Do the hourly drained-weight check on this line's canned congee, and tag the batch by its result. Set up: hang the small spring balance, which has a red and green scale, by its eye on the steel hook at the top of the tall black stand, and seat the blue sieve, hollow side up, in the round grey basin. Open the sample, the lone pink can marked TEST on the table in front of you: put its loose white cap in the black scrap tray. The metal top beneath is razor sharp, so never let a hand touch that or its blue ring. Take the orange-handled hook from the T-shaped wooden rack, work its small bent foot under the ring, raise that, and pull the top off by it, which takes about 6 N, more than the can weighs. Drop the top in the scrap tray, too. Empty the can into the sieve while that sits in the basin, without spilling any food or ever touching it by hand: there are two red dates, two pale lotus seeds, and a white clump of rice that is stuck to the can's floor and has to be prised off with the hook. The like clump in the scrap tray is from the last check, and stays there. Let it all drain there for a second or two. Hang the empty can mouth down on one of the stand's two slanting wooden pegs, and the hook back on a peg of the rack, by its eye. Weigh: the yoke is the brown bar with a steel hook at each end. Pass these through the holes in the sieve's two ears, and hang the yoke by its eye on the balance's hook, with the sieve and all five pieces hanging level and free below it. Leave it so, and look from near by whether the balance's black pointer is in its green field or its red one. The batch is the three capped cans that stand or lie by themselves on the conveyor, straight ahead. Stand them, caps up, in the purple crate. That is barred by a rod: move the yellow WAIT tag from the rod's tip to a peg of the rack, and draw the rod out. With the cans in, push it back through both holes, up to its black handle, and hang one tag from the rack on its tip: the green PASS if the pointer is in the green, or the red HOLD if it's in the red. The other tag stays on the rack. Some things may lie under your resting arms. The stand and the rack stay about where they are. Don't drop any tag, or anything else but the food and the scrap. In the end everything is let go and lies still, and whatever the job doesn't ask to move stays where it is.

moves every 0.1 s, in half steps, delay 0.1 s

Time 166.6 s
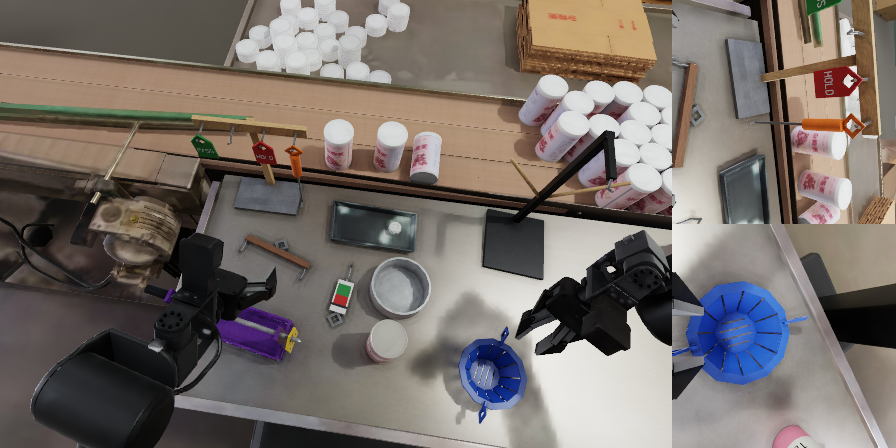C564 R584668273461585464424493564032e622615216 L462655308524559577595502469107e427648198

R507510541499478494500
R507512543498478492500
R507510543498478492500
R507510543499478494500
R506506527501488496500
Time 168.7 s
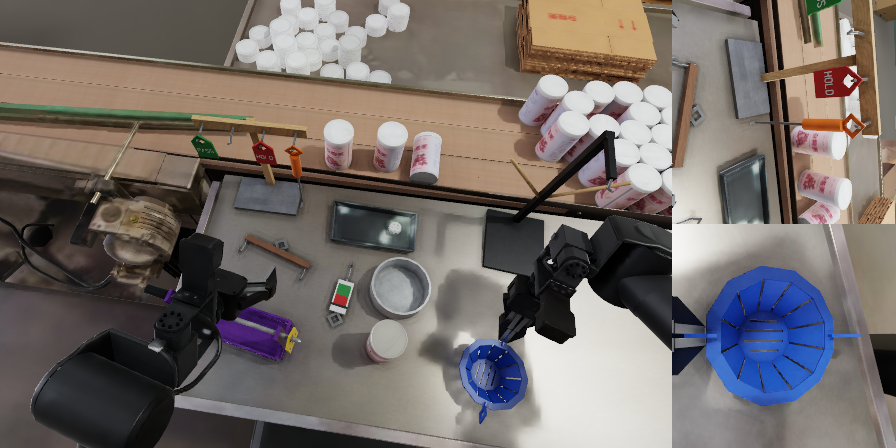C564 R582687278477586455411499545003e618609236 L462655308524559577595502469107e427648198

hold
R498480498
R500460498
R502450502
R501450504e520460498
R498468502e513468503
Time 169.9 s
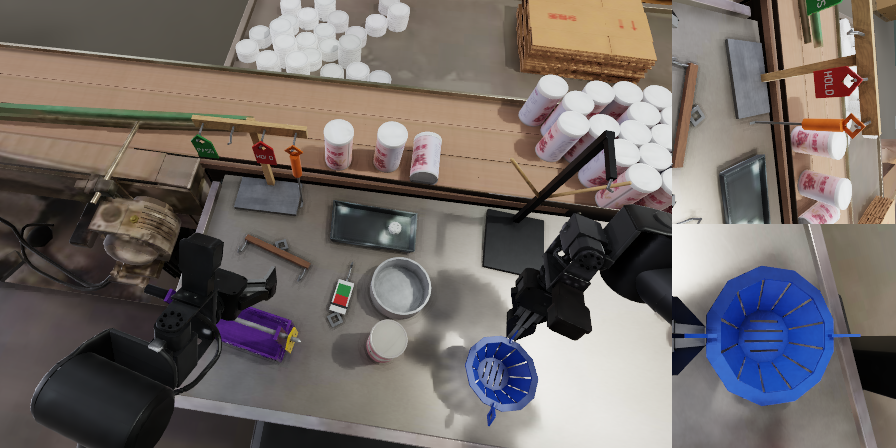C564 R581676276476586456411499546003e623601233 L462655308524559577595502469107e427648198

R483476440498518500498
R474466438498522500498
R464442475500532500498
R454424516500542500498
R447406558502546502498
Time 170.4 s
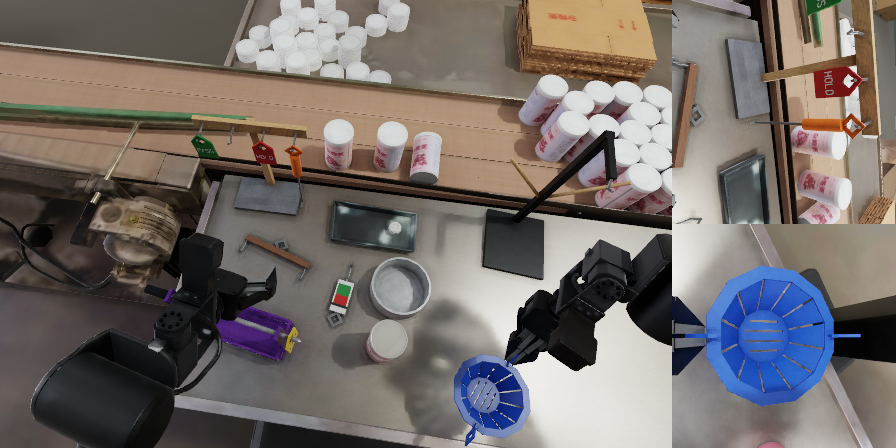C564 R574667267466586461424500566003e629595221 L462655308524559577595502469107e427648198

R448398581500548502498
R447398595502550502498
R444404602504550499498
R447430595502548500498
R448454591502546502498
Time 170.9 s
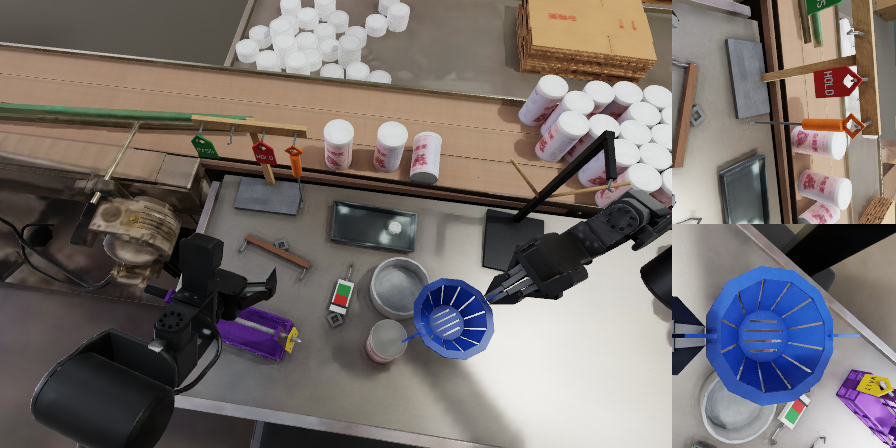C564 R561644289452585480463501593003e629590224 L462655308524559577595502469107e427648198

R461510566500538502498
R469554546500528500498e481538525
R484606520498522500498e483556508
R485630505498518502498
R495626495496512501498
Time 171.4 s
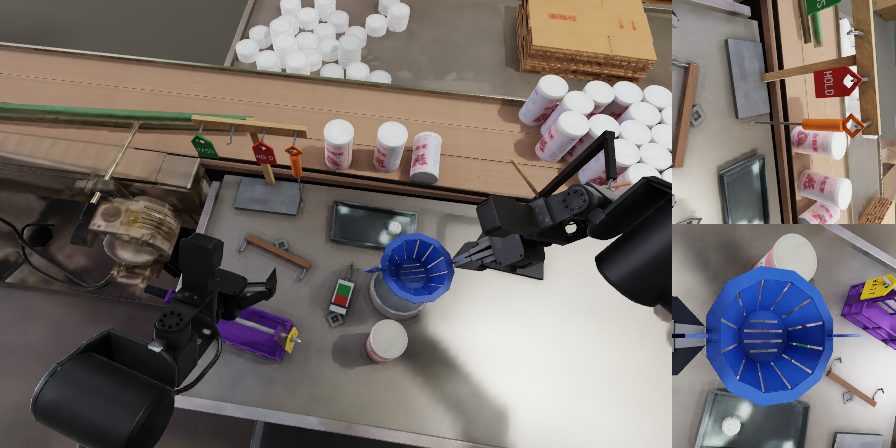C564 R554659303448585498494498600003e625597232 L462655308524559577595502469107e427648198

R492610493496508501498
R495594497
R497584495
R499562496
R499546496e485530499
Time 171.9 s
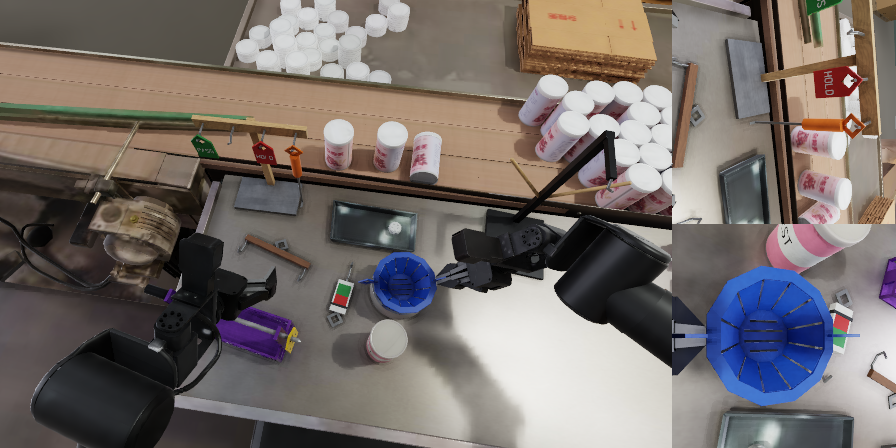C564 R553680303448585499498499600003e622606232 L462655308524559577595502469107e427648198

R498522498e491522498
R498508498
R500504498498500500523
R500504498498500500523
R500502498500500500518
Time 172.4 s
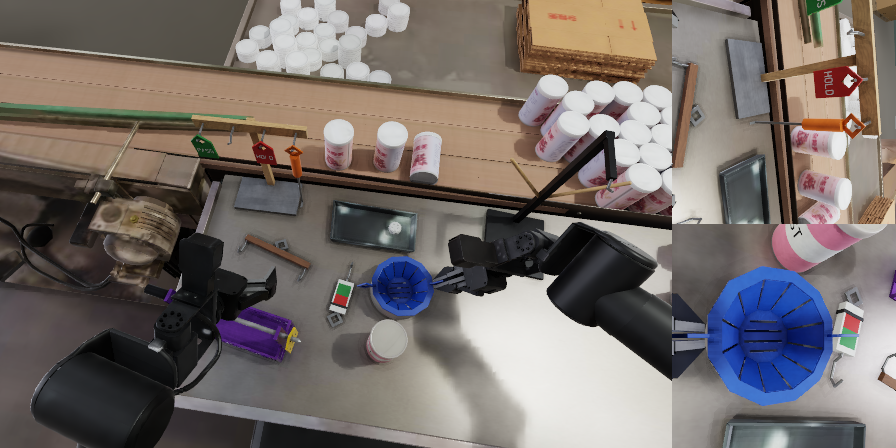C564 R553684303447585499498500600021e620609231 L462655308524559577595502469107e427648198

R498500498500500500505
hold
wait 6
R515478501
R529456502
R534442505503494495500
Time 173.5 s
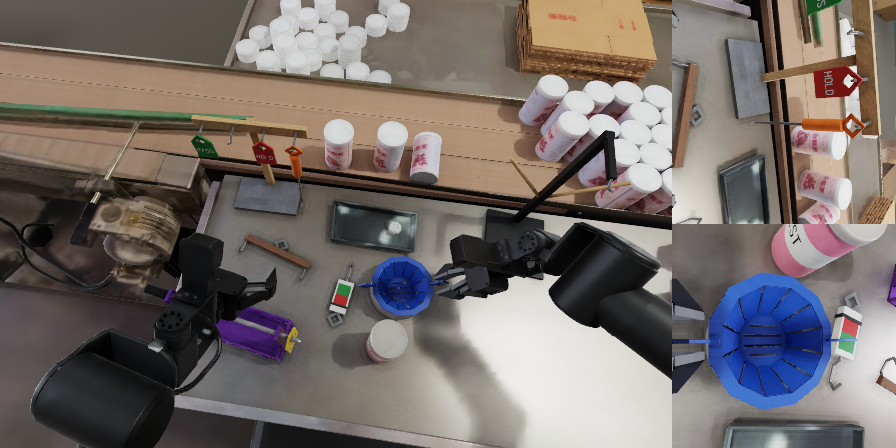C564 R555680302447585498497501600025e621607231 L462655308524559577595502469107e427648198

R527442502507486492500
R507454496512468489509
R494468491515456483509
R475476487514450481513
R466476487516446480508
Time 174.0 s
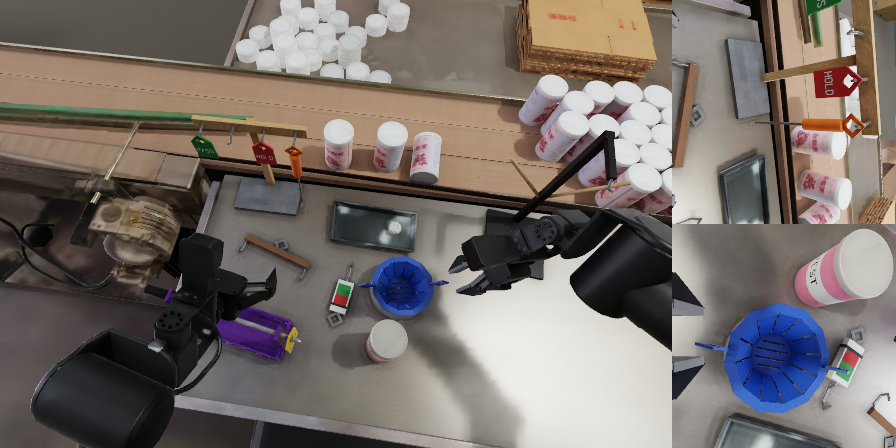C564 R557670300460591492467494594035e622603233 L462655308524559577595502469107e427648198

R447486491516444480510
R429494495514446481507e460520552
R399506497514446481509e440532566
R379516499515446483506
R365524500515448483507
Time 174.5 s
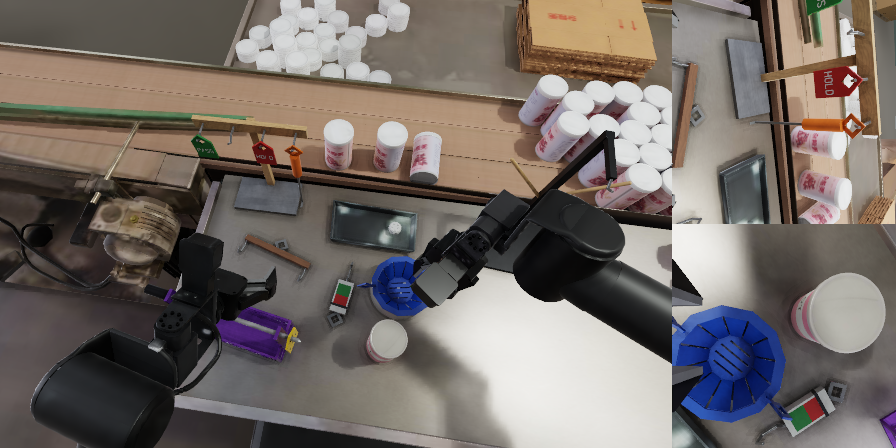C564 R537670299483598492425492566048e610606247 L462655308524559577595502469107e427648198

R366528504515452483500
R376528502511456485505
R392526503509462486500
R421520505508474488500
R444514504504480491500
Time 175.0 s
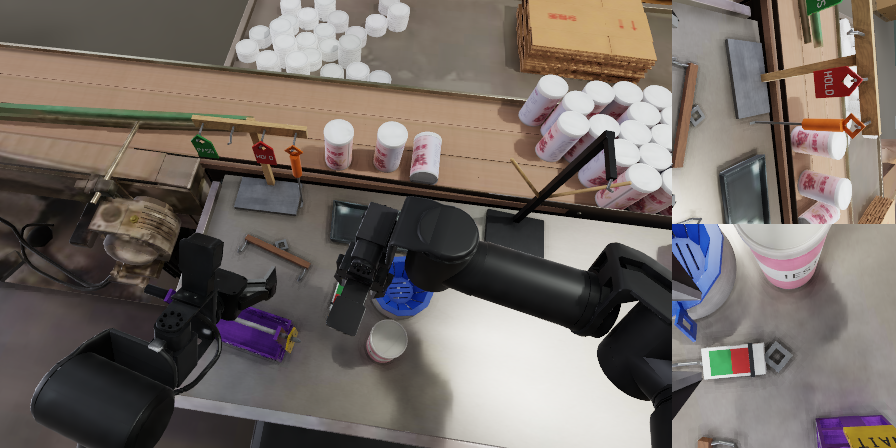C564 R507676300497600499406498535054e588610263 L462655308524559577595502469107e427648198

R474508503503490495500
R493502504
hold
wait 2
R502526502
R501550504
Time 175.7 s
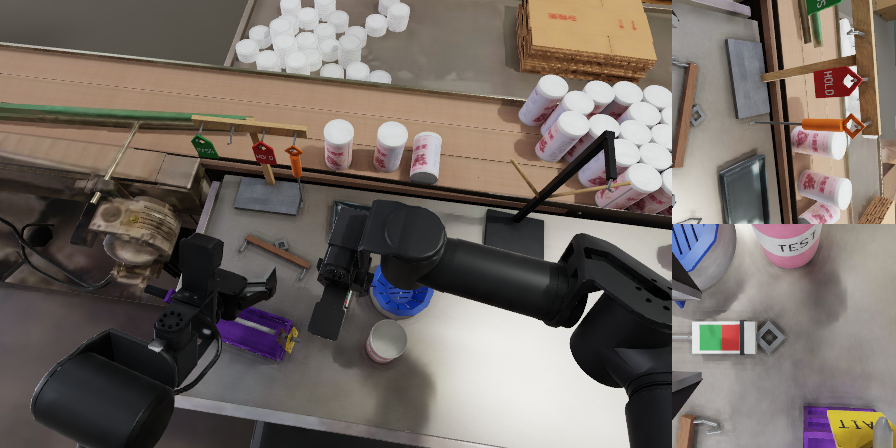C564 R504678301499600501405499531054e581610265 L462655308524559577595502469107e427648198

R500568500498502498500
R500574498
R503550497
R501534496
R500532500
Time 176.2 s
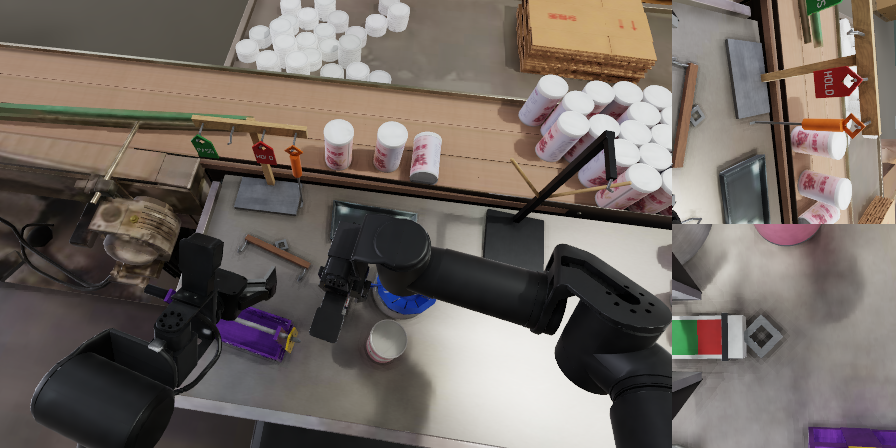C564 R504692302499600500405499532054e578614264 L462655308524559577595502469107e427648198

R499524496500500498460
R499510496500500498460
R498502498500500500460
R500502498500500500467
R500502498500500500467
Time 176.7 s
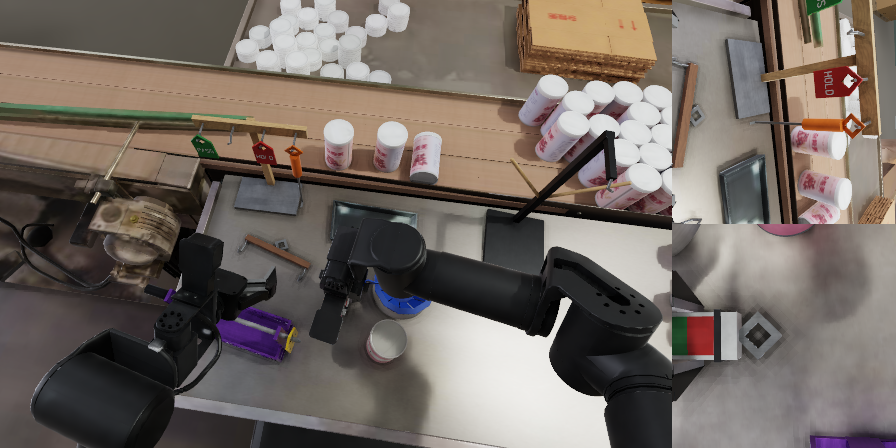C564 R504695302500600500405500532034e577615264 L462655308524559577595502469107e427648198

R500502498498500500467
R500476498
R500452498
R497436505
R499434504
R499460504
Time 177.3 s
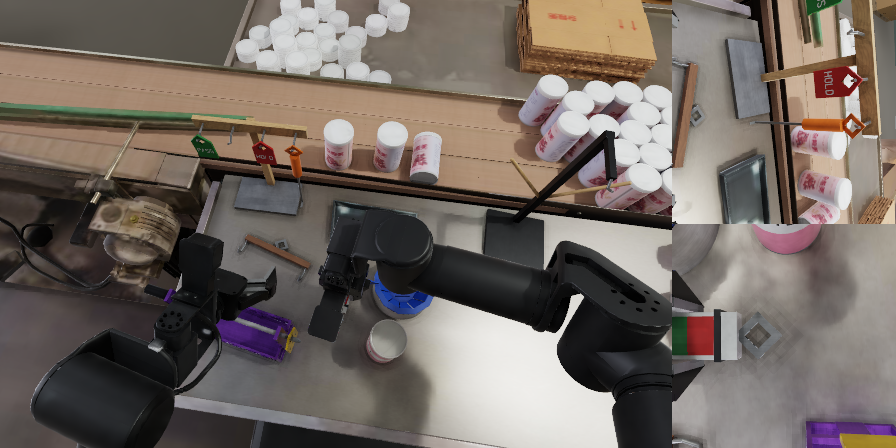C564 R504684301500600499405501532034e579612265 L462655308524559577595502469107e427648198

R499486504
hold
hold
R504486499504508507490
R508474500505514515490
R515456503508526527490
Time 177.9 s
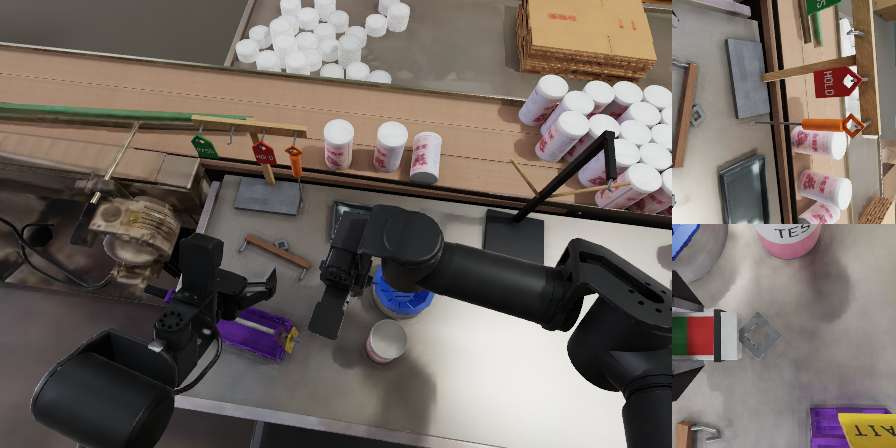C564 R504681301496600501406496535034e583611264 L462655308524559577595502469107e427648198

R519444504509534535490
R535444503512538538490
R543450501513540542490
R555458500511542543490
R562464501511542543490
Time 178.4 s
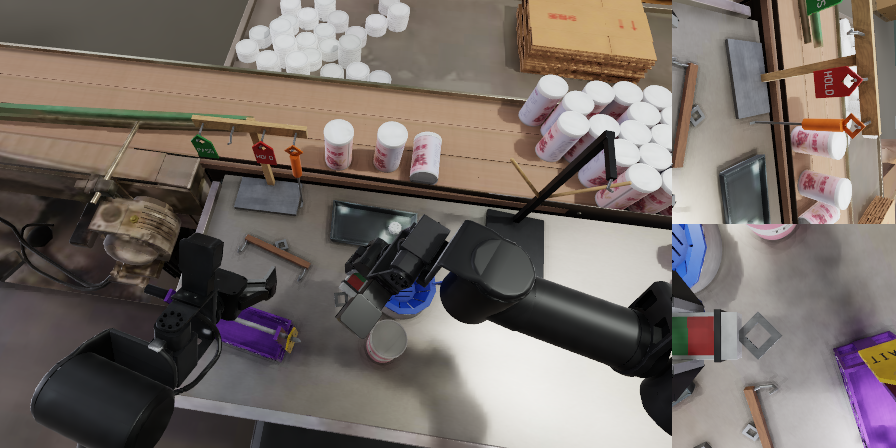C564 R512668303466593518430463561034e604614249 L462655308524559577595502469107e427648198

R568470502511542543490
R570474501511542541490
R572476503511542541490
R574478503511542541490
R578480502511542541490e540474399
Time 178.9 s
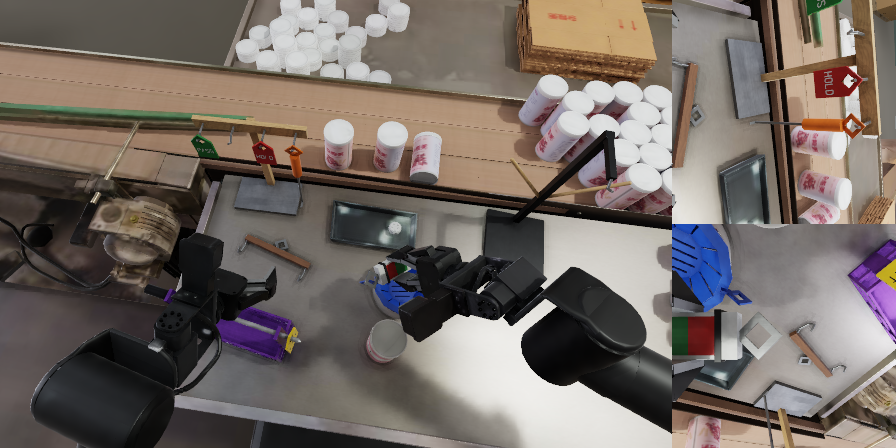C564 R531659306444568548483434573034e623611221 L462655308524559577595502469107e427648198

R578480502511542541490e532468411
R578482502511542541490
R576482502510540539490
R576482502510540539490
R578484504511542541490
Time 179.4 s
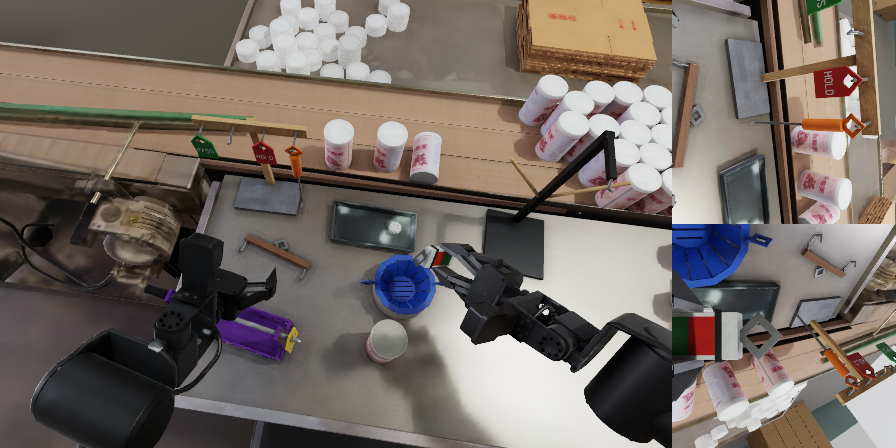C564 R548652307446541574532429563034e630602204 L462655308524559577595502469107e427648198

R578486504511542541490
R578486504509540541490
R577484504509540541490
R577484504511542541490
R577484504511540541490
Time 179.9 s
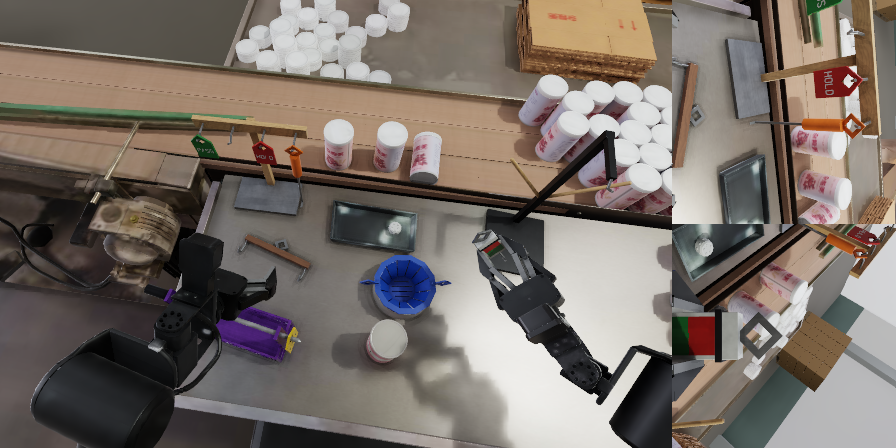C564 R569646309468514594577446534034e631597198 L462655308524559577595502469107e427648198

R575482505511540541490
R575480505513542540490
R573480505513542542490e486540484
R569482506511538541490e484542483
R566482504510536537490
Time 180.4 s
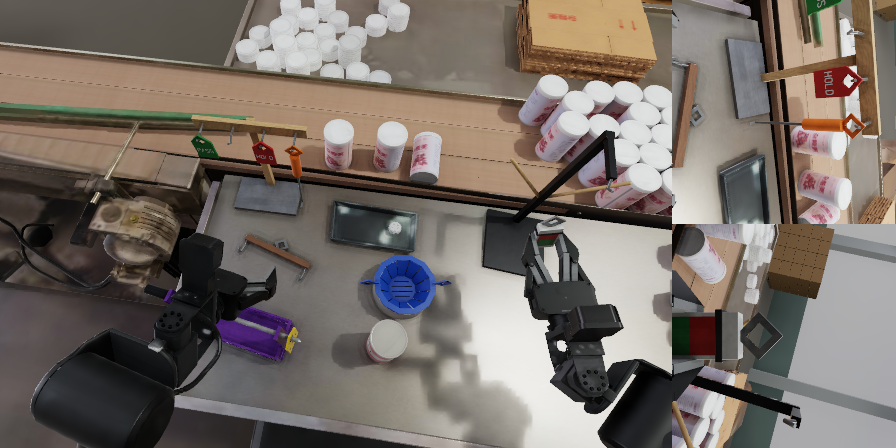C564 R588640311504498600598479495034e629603195 L462655308524559577595502469107e427648198

R554484503510530529490
R542488503509522525490
R521494502505512513490
R506496501
hold
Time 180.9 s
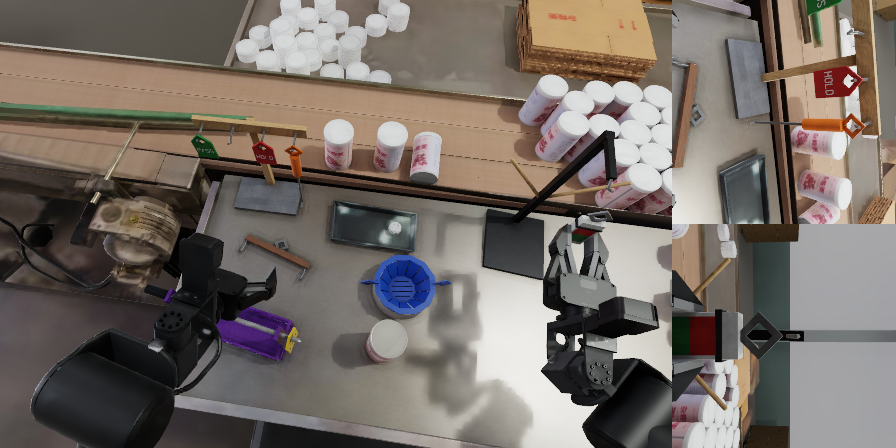C564 R599637311525494597597500475034e627609194 L462655308524559577595502469107e427648198

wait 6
R502488508
R503474514
R506462519
R507462521
R507474523
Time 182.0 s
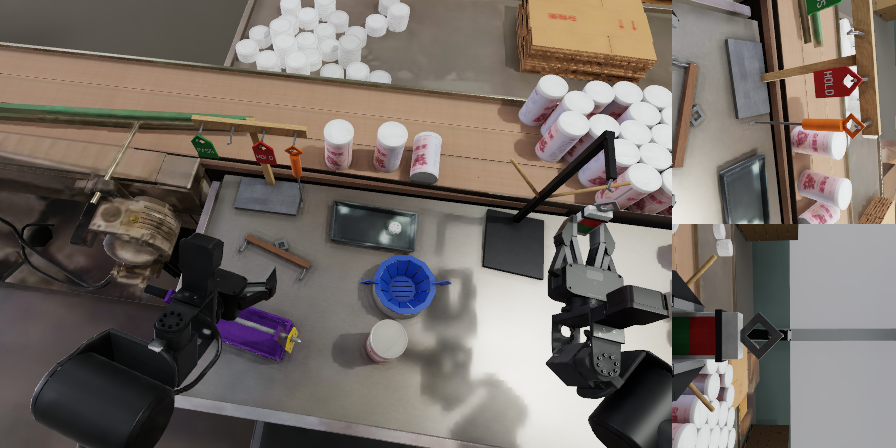C564 R600632315525495597597500474034e628607195 L462655308524559577595502469107e427648198

R505488525
R506496517
R504502511
R504508511
R504508507
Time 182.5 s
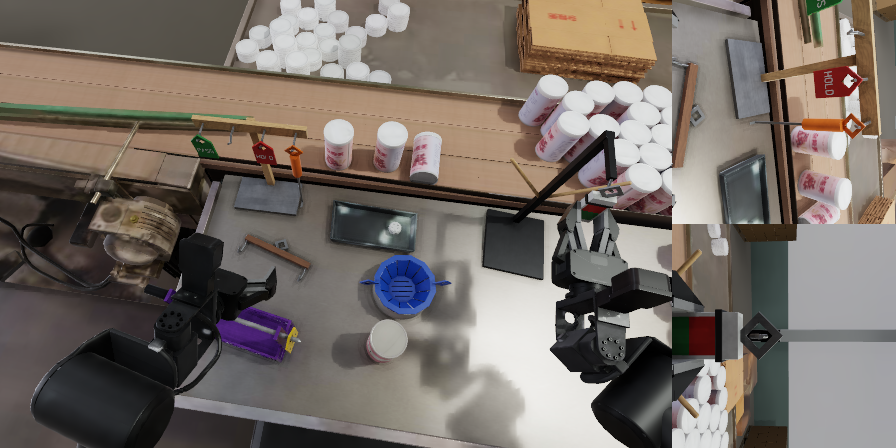C564 R601631318525494597597500475034e627608196 L462655308524559577595502469107e427648198

R501508506
R502508508
R502510508
R501510506
R500512502
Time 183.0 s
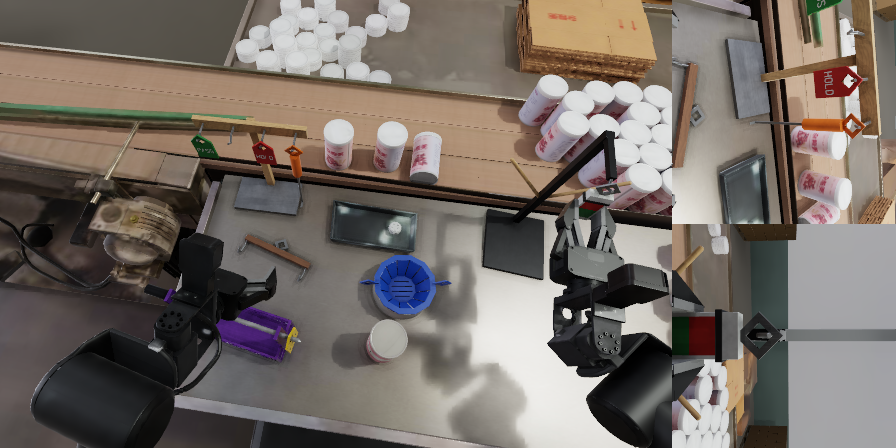C564 R601632320525494597597500475034e626610197 L462655308524559577595502469107e427648198

R500508502498500498519
R500504500498500500519
R500500500500500500517
R502500500500500500505
hold
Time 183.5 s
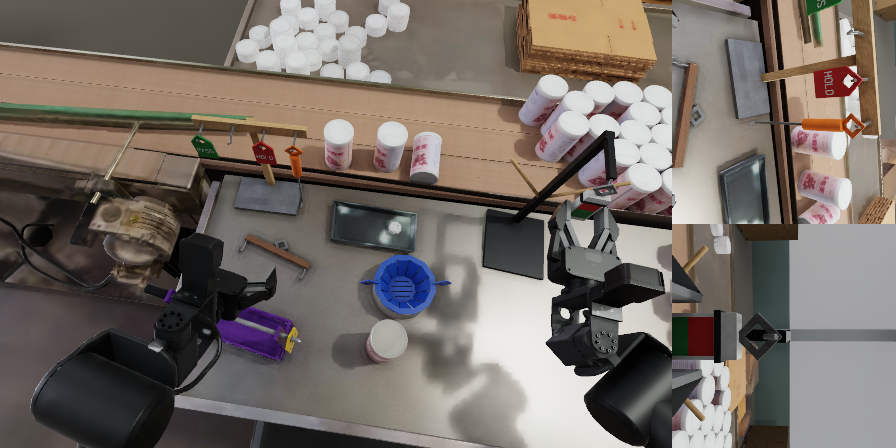C564 R601633320525494597597500475051e626610197 L462655308524559577595502469107e426648197

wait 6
R493502479 L514502491500508500500
R489504457 L528502480502516498500
R477510439498496498500 L547506463502526498495
R471514431496494499500 L561510452500534498495
R454526426487480497505 L581514438502544498492e409448485
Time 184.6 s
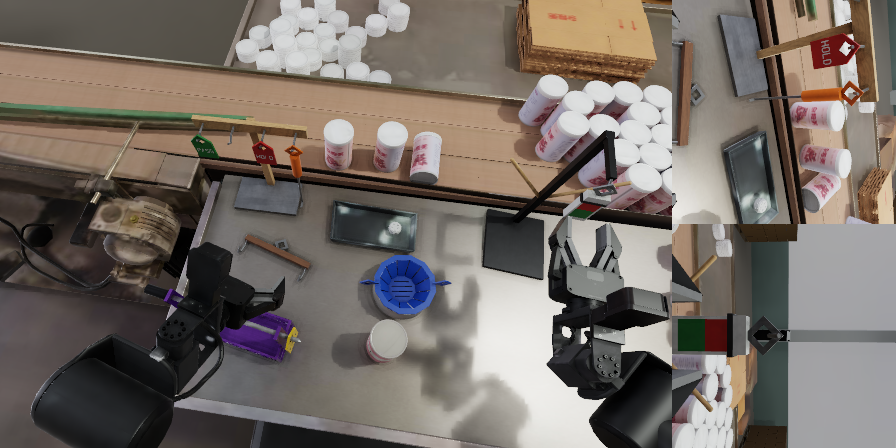C564 R598634310524494597597499476051e629603194 L471656303538557573588500453103e418643195

R439536425481468496505 L591514429503550497495e399442497
R427542415476460493509 L593524419500552498493
R419546407472454492507 L595520420499554496495
R416548403470452492510 L596518422499554496493
R416548403470454494507 L593514427502552498495
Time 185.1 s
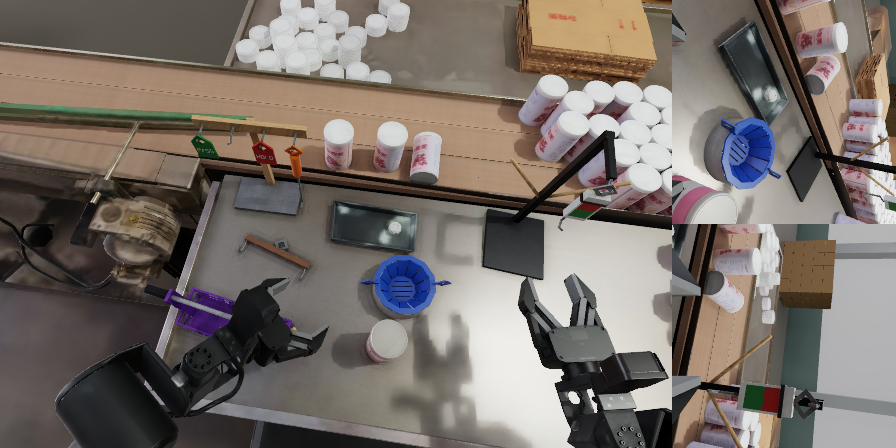C564 R579643288487515598599492514063e633584195 L495658284570553548558499418093e400634199

R416548403472454494509 L582510435503546497494
R416546403472452492506 L572510446503540497500
R420544405472454492509e499456535 L553508460502530498500
R421542406472454494507e497468533 L539504471502522498500
R427538417476460495508 L519502486502510500500
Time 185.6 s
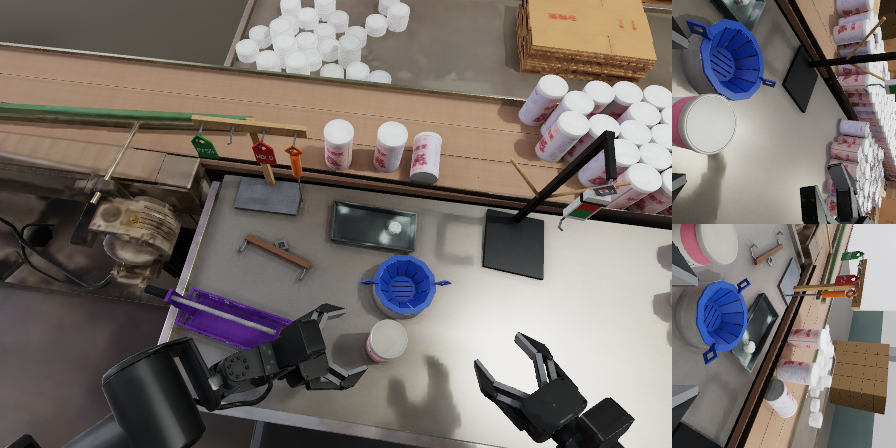C564 R560654266453537580585494552074e634571201 L511660272582551526530500405088e396633210

R440528431480466494505 L507502494
R455520450485474497505 Le492494512
R466514464489482498500 Le492494512
R482506481496492499500
R493498495
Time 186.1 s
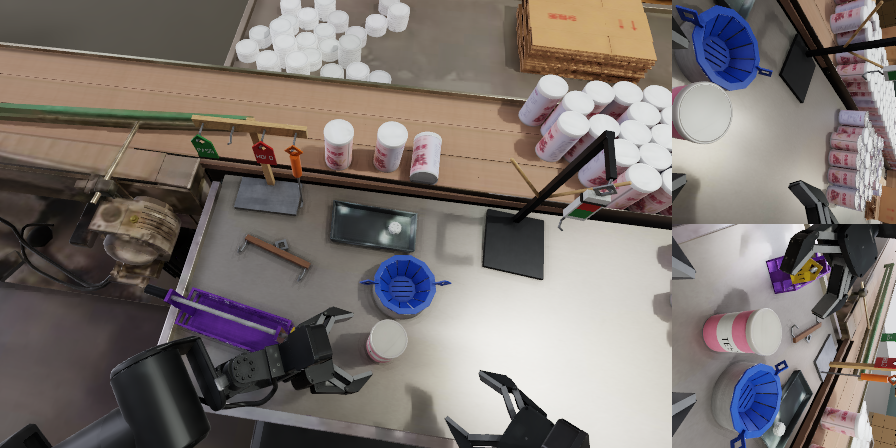C564 R548661252438550560569500572082e634569204 L513660270583550524528500404088e396633214

hold
hold
L522512508
L544524513
L560530514498500498500
L565532515
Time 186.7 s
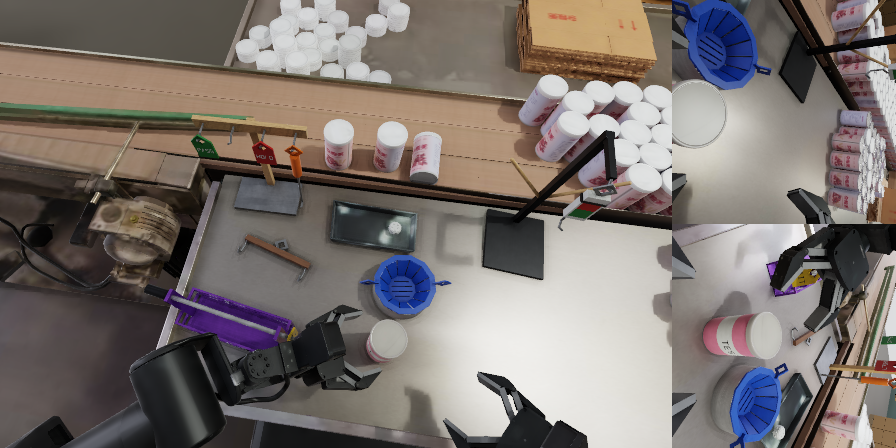C564 R547660251437550560569500572082e634569204 L520665273583551524528500404088e401638217

L545520511
L532516507
L531518510
L522512506500500498494
L509502502500500498494
